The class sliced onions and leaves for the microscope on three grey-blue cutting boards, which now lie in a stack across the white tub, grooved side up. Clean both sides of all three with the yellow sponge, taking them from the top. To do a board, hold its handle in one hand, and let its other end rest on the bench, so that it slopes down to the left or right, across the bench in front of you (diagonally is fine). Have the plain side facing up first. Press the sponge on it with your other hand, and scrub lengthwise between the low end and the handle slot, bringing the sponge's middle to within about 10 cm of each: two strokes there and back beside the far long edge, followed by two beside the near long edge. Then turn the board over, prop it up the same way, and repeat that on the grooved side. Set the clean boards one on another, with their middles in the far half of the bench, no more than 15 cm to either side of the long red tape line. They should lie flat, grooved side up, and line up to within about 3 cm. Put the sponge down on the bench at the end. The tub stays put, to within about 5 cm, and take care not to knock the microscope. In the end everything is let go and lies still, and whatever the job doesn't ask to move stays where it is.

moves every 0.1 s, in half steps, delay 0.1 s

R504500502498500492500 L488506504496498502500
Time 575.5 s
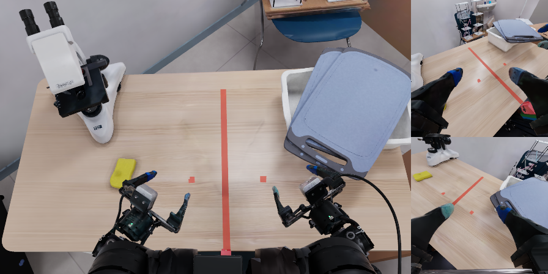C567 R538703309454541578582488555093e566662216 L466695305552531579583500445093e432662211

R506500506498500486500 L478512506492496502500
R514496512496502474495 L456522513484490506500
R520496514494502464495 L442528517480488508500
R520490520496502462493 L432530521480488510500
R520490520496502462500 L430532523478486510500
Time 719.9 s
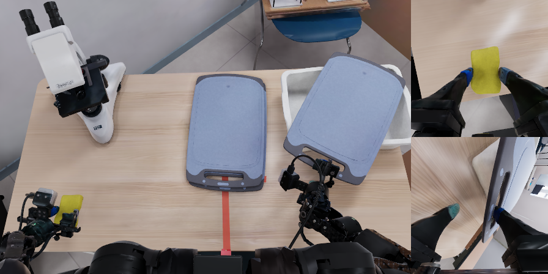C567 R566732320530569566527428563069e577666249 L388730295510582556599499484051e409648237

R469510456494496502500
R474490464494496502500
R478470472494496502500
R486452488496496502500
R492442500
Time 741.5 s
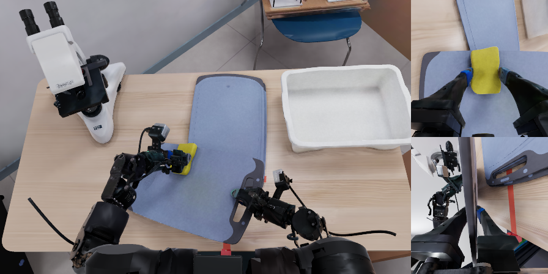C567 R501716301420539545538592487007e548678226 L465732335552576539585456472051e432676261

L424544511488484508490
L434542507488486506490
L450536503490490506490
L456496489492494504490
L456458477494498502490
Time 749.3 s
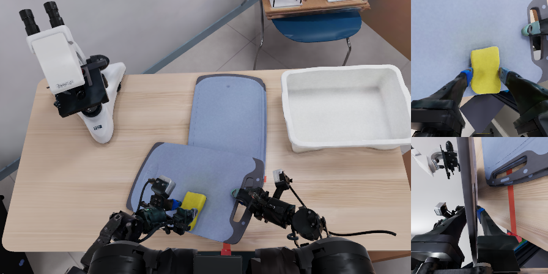C567 R501716301420539545538592487007e548678226 L471724296558573536580456459051e421665229

L420546523490484510490
L418546521490484510490
L418546519490484510490
L416546519490484510490
L418546517488484510490
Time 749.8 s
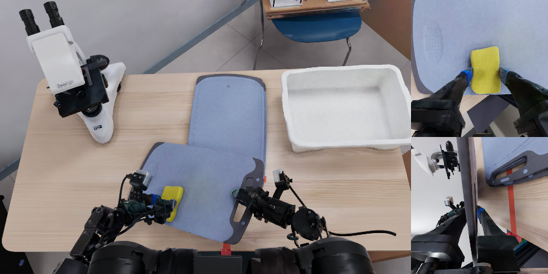C567 R501716301420539545538592487007e548678226 L457730302553575539584456470051e421666233

L418546515488484510490
L420546515488484508490
L422546513488484508490
L442508509490490506490
L460470500492498504490
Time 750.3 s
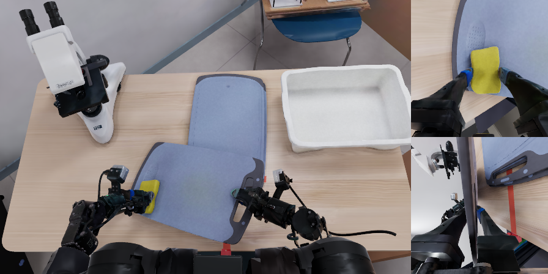C567 R501716301420539545538592487007e548678226 L440738308545579540589457484051e421667238

L464464498
L464472504
L472484496
L474488496
L478492498
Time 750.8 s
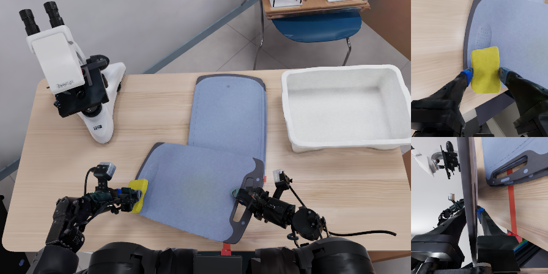C567 R501715301420539545537592487007e548678226 L433732307544581538589458485051e417663238

L480492500
L486494498
L486494500
L486494498e502502496
L482492500e502502496
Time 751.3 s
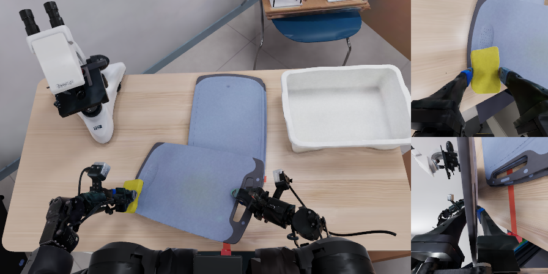C567 R501715301420539545537592487007e548678226 L429730306544582537590458485051e416662238

L486496502
L494500500
hold
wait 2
R500492500504498498494 L486500496504498504490
R500484500512494496494 L474500494506498508490
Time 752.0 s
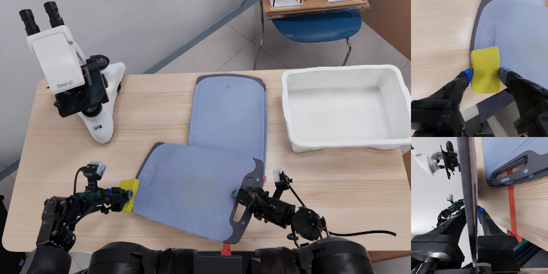C567 R501715301420539545538592487007e548678226 L427730306544582538590459485051e416662237

R500470500524488492494 L452502485506498514490
R500458500532484490494 L436500483508498518490
R500452502536482488494e504496494 L424502479510498522490
R500452502538482488494e502498496 L424502477510498522490
R502454504540484488494 L424502475508496520490
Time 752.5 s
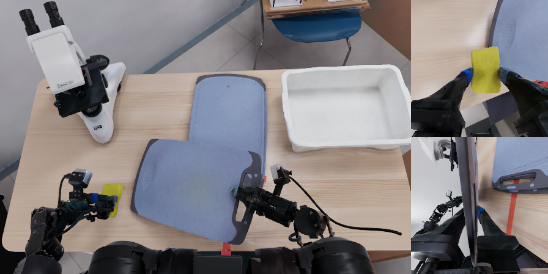C567 R501708301418537543546588512007e550677225 L414730303532583545595472483051e415658234

R502454504540484488494 L424500477510496520490
R504456506540484488494 L424500477510498522490e486470498
R504456506540486488494 L424500477510498522490e484470502
R506460508538486488494 L428504475506498522490
R506462508540486488494 L434506475506498518490
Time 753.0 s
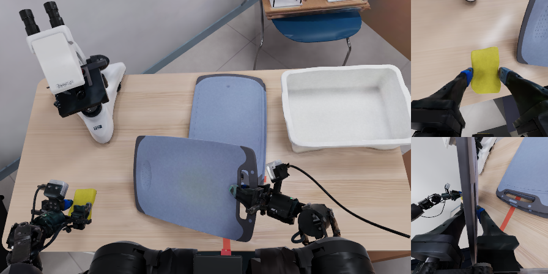C567 R500700300415534540550574545007e553676225 L396729299516582554598491484051e412653232

R506464510540486488494 L456502485504498512490
R506464512540486488494e536492514 L476502490502498506490
R506466512540486488494e544488517 L492498500e490484508
R504466508542484488494 L496500498e490482510
R500468506540484490494
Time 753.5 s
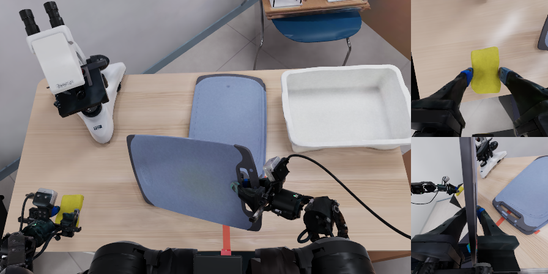C567 R501694300413532538549549572007e559674227 L388730295510582557599498485051e412652233

R502468508538484490494e536488520
R504470512540486490494e544484523
R502472508540484490494
R500476506538484490494 Le492488510
R500478506538484490494 Le492486510
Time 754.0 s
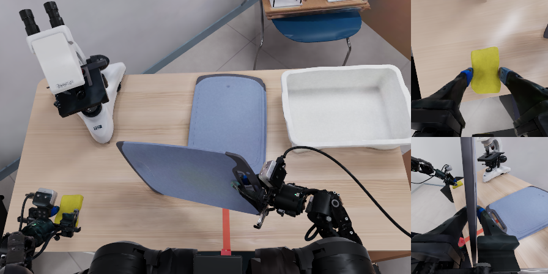C567 R501690300411531533538514591007e568671232 L388729295510581557599498485051e411651234

R500482508538486490494
R500486506538484490494
R500492506536484492494e530480528
R502496508536484492494
R502502510536486492494
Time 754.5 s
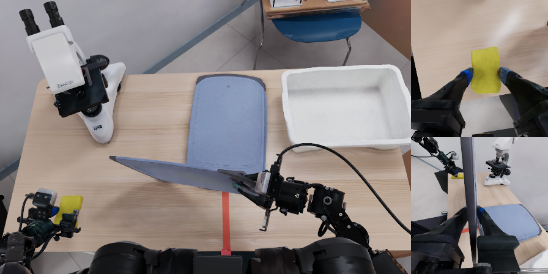C567 R501689301409532528524483596007e575667237 L388730295510582556599499485051e410649235

R504506512538488490494
R502510510536488490494e528476532 Le494488510
R504514512536488490494e532472538 Le492488512
R504518510538486490494 L502498504
R502520510538486490494 L508496510498500498490
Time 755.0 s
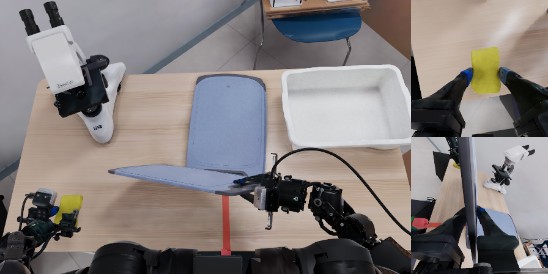C567 R502693301409534524506453588007e579664243 L388730295510582556599499485051e409648236

R502522510538486492494 L522490528496500494490
R502524512538486492494e504496524 L535482544496500492490
R502528512536486492494e502498522 L543476558498502492490
R502530510538486490494 L545474559498502490490
R502536508536486490494 L547472561498502490490
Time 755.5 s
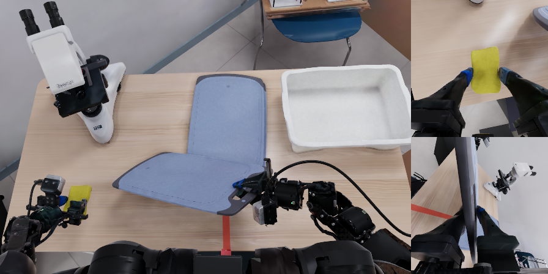C567 R502701302410537521487428568007e579664247 L395727303514584553599493484051e409648238

R502538508536486490494 L547474559496502490490
R502538508536486490494 L551476557496502488490
R502540508534486490494 L551478559498500488490
R502538508534486490494 L553482557496500488490
R502536508534486488494 L555484555496502488490
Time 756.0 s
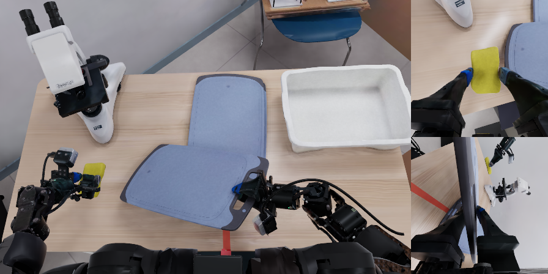C567 R501710302410540520470413539007e577666250 L405721317521585549598485484051e410652244

R502530506530488488494 L561494551496502488490
R502524506528488490494 L563504547496500488490
R502514506518494494494 L566514541496500486490
R502506506508498498494 L564514539494502488490
R502502504 L564516539494502490490
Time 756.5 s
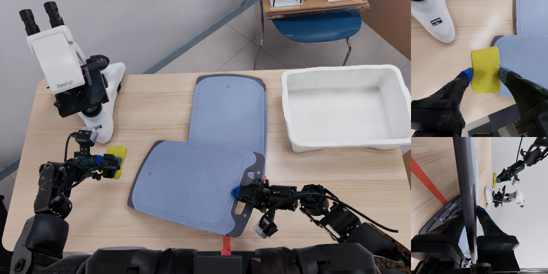C567 R501715303412543520460410516007e576668251 L420721329530584545595475483051e415661253

R504502504 L564514541496500490490
R504502504 L564516537494500488490
R504502504 L560516533492502490490
R502502504 L538510522496502494490
R502500504 L532512516496500494490
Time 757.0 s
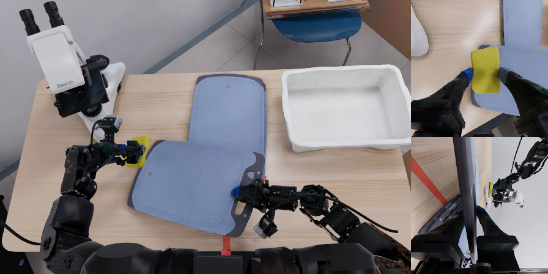C567 R501715303412542520460410515007e576668251 L435724338538583541592466483051e422667262

R502500504 L532518512496500494490
L538518512496500494490
L528516510
L520512508496500498490
L518510506
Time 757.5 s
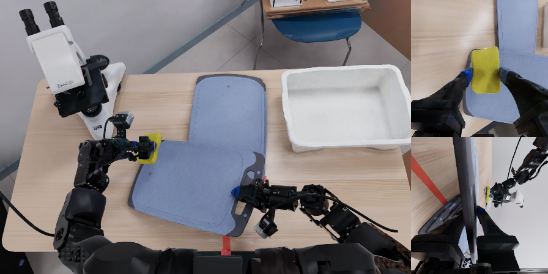C567 R501715303412542520460410515007e575668251 L442728341541582539591462484051e426669267

L516510504
L514512502498500498490
L512510502
L512508504
L512508504500502498490
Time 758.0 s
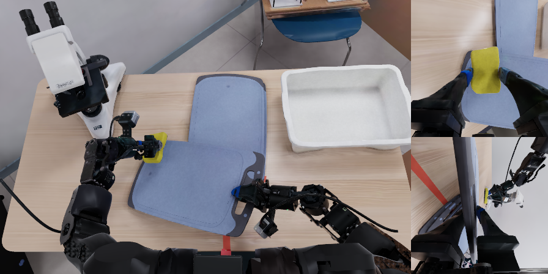C567 R501715303412542520460410515007e575668251 L446729342543582538590460485051e429670269

L508506502
hold
hold
hold
hold
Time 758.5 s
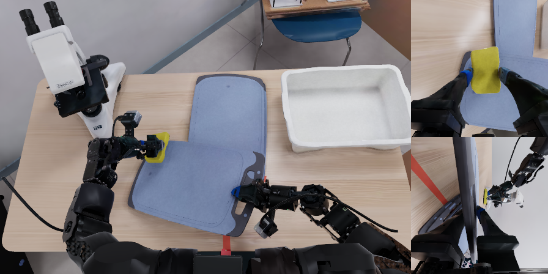C567 R501715303412542520460410515007e575668251 L447730343544582538590459484051e430670270

hold
hold
hold
hold
L508526500498496502490
L516552498496492502490
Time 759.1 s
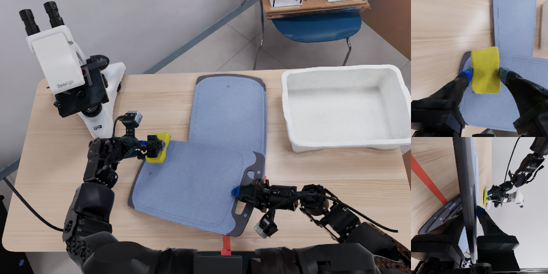C567 R502715303412543520460410515007e575668251 L447731343543582539590460485051e431670270

L524558492494496500490
L522550490
L536514488502506500490
L560490475504512500490
L576476467504520496490
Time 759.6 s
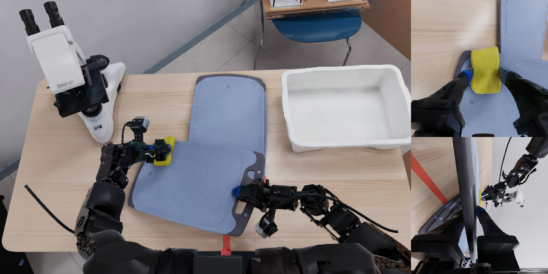C567 R502716303412543521460410515007e575668251 L453737343542581541591461485051e434672271

L578478461502520496490
L578478461502518496490
L576480461502520496490
L576480459502520498490
L574480459502518498490
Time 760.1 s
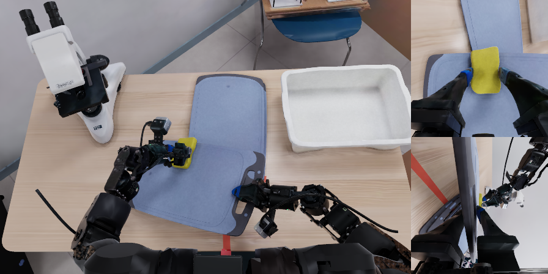C567 R502716303412543521460410515007e575668251 L469730338548578539587460473051e433675265

L576478459502520496490
L576478461500520496490
L578478461502520498490
L578478463502518498490
L578476461502518496490
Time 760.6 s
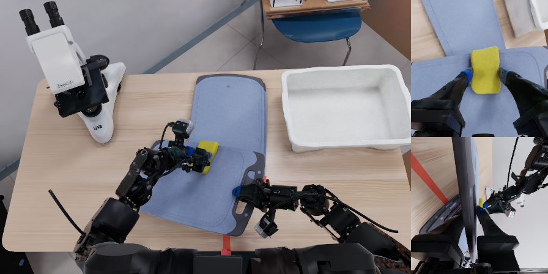C567 R502716303412543521459410515007e575668251 L486722332554576536582461458051e435676263

L578476461502520496490
L576476461502520496490
L522500482498506498490e514510492
L472522500494494500490e502504488
L436540511490486504490
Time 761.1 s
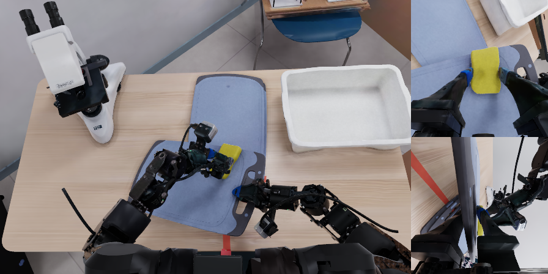C567 R502716303412543521459410516007e575668251 L498718328560573533576459450051e437678263

L424544517490484506490
L420546515488484508490
L424544515488484508490
L422544517490484508490
L422546515490484506490
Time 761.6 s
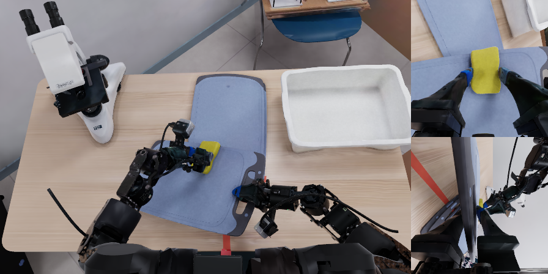C567 R502716303412544521459410516007e575668251 L482725334556575536582458462051e435677263

L422546513488482506490
L420546513488482508490
L420546513488484508490
L422546511488484508490
L422546511488484508490
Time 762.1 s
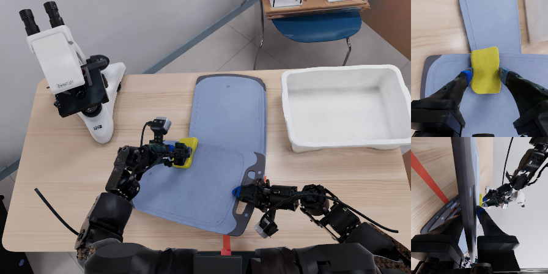C567 R502716303412544521459410516007e575668251 L466732340549578539587457475051e434675266

L422546509488484506490
L424546509488484506490
L480522490492496504490
L534496474496508502490
L568482465502518500490
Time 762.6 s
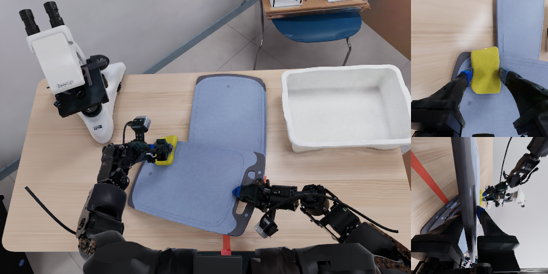C567 R502716303412544521459410515007e575668251 L454737343542581540591460485051e435673270

L576478463502520498490
L576480461502520496490
L574480461502520496490
L572480461502518498490
L572478461502518498490e514516478
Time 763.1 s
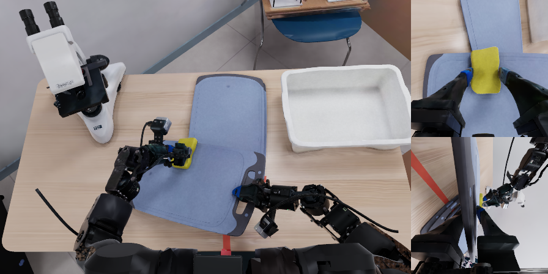C567 R502716303412544521459410515007e576668251 L469730338549578539587459473051e434675265

L574478461502518498490e516516482
L576476463502518496490
L576476463502520498490
L576478463502518498490
L576476463504518496490
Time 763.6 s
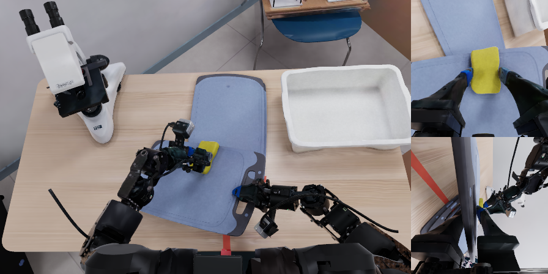C567 R502716303412544521459410515007e576668251 L485723333554576536582460460051e436678262

L576476463502518496490
L574476463502518498490
L522500482498508498490
L472522498494496500490
L436538513490486504490
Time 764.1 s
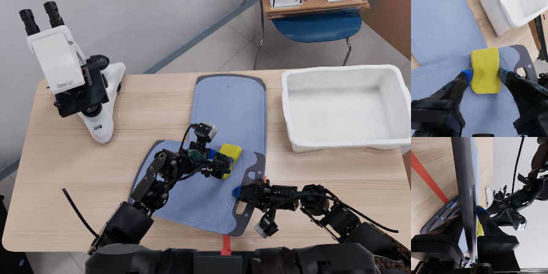C567 R502716303412543521459410515007e576668251 L498718328561573533576459450051e439679262

L422544517490484508490
L420548517488484508490
L422546515490484506490
L420546515490482508490
L422546513488484508490
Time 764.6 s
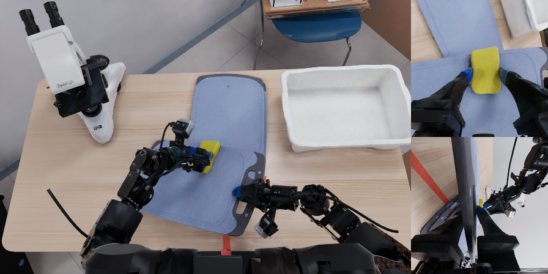C567 R502716303412543521459410515007e576668251 L482724334556575536582457462051e436677262

L424546513488484508490
L420546513488484508490
L420546513488484506490
L420546511488484506490
L422546511488482508490
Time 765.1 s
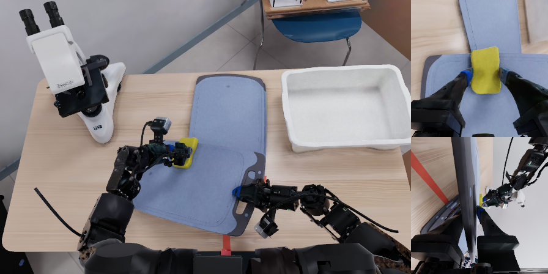C567 R502716303412543521459410515007e576668251 L466732340550578539587457474051e435675266

L426544509488484508490
L436540505488488506490
L452534501490490504490
L460496488492494504490
L460460476494500504490
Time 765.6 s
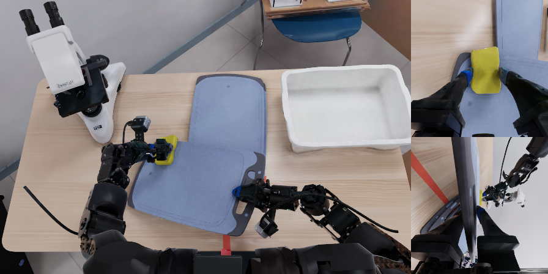C567 R502716303412543521459410515007e576668251 L451738343543581539590459487051e435673271

L472466480
L488486494
L504502494
L504504494
L504502496
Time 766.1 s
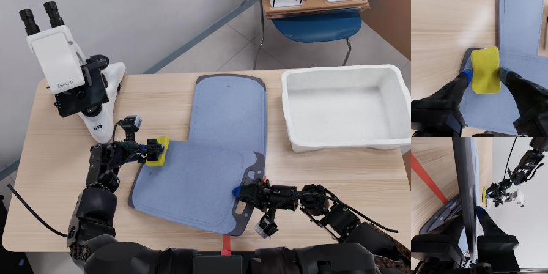C567 R502716303412543521459410515007e576668251 L446733341541583538591460487051e431672268

L502502496
L502502498
hold
hold
hold
hold
